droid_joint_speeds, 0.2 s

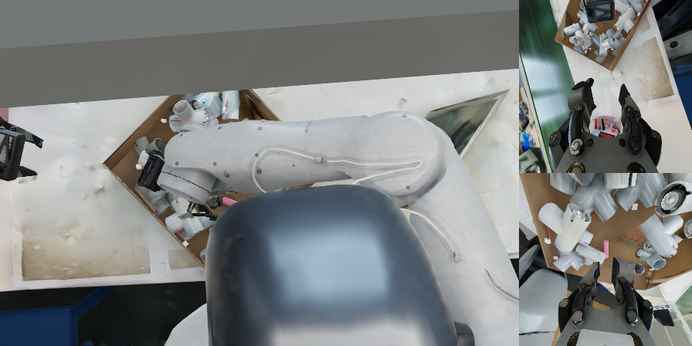R joints 5 -103 -31 -72 16 19 66, 306 90 92, -4 -9 -100, 90 -44 0, 22. L joints -46 -31 82 -78 84 -27 64, 369 383 234, 0 -67 -74, -91 30 -28, 42. Camera 126 32 1257, 18 -1 -98, -8 -100 0

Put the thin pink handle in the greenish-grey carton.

[-0.31, -0.07, -0.19, 0.27, -0.10, -0.09, -0.18, 0.82, 0.00, 0.00, 0.00, 0.00, 0.00, 0.00, 0.00, 0.65]
